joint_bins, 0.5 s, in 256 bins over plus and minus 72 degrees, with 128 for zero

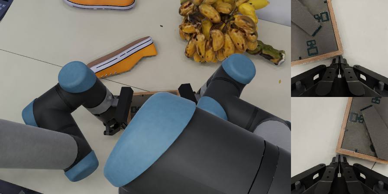R joints -192 -67 121 -130 -77 -138, 468 -160 28, -18 27 -95, 83 56 0, 1. L joints -219 -68 138 -173 -103 43, 399 28 26, 4 -31 -95, -99 -12 0, 1. Camera 100 -140 941, 40 13 -91, 30 -95 0

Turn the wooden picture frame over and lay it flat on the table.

129 126 127 130 128 129 0 128 126 127 131 128 128 0
